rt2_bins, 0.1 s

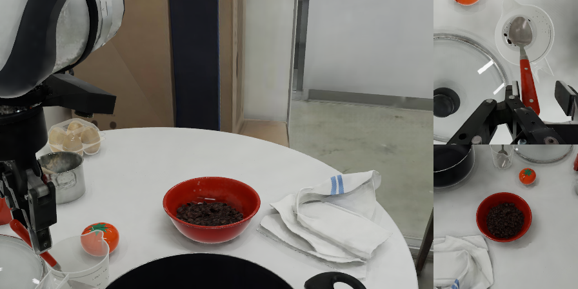R 657 153 147, -1 -4 -100, -97 23 1, 42. Camera 210 422 485, 51 -75 -42, -82 -57 0

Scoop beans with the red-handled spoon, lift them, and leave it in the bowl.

0 128 128 127 128 128 128 129
